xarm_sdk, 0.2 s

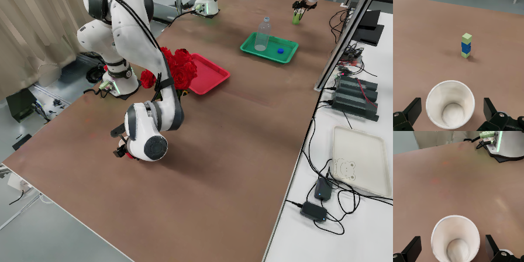R 339 -865 105, -70 19 -69, 26 96 0, 88. L 678 668 106, -26 67 -69, 93 37 1, 88. Camera 856 -1151 856, -32 51 -80, 87 50 -2
right.set_servo_cartesian([338.7, -864.5, 105.5, -179.8, -46.7, 164.5])
right.set_gripper_position(850)
left.set_servo_cartesian([678.2, 668.4, 106.4, 179.2, -46.0, 112.0])
left.set_gripper_position(850)

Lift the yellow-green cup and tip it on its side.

right.set_servo_cartesian([307.5, -854.6, 98.4, -179.9, -45.3, 165.2])
left.set_servo_cartesian([663.8, 695.8, 96.1, 179.9, -45.2, 111.7])
left.set_gripper_position(847)
